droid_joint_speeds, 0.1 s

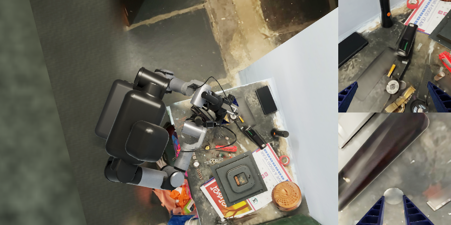R joints -73 -9 74 -86 -58 80 -23, 267 115 19, 8 16 -98, 41 -91 -11, 28. L joints -7 10 8 -136 14 83 92, 435 237 163, 79 -9 -61, -11 -99 0, 103. Camera 139 120 2012, -2 0 -100, 93 36 -2

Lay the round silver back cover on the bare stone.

[-0.14, -0.02, 0.16, 0.07, -0.11, -0.16, 0.03, 0.78, 0.00, 0.00, 0.00, 0.00, 0.00, 0.00, 0.00, 0.00]
